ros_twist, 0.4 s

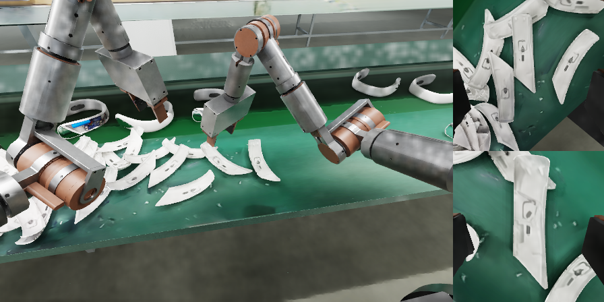R 644 -86 129, 22 17 -96, 60 -80 -1, 72. L 635 88 240, 13 -14 -98, -76 -65 -1, 72. Base. Head -10 43. Camera 149 -15 532, 72 -13 -68, -18 -98 0

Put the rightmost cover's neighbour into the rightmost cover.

right_twist: {linear: {x: 0.000, y: 0.000, z: 0.000}, angular: {x: 0.00, y: 0.00, z: 0.00}}
right_gripper: {position: 0.072}
left_twist: {linear: {x: 0.000, y: 0.000, z: 0.000}, angular: {x: 0.00, y: 0.00, z: 0.00}}
left_gripper: {position: 0.072}
cmd_vel: {linear: {x: 0.050, y: 0.002}, angular: {z: 0.005}}
head: {pan: 0.00, tilt: 0.00}
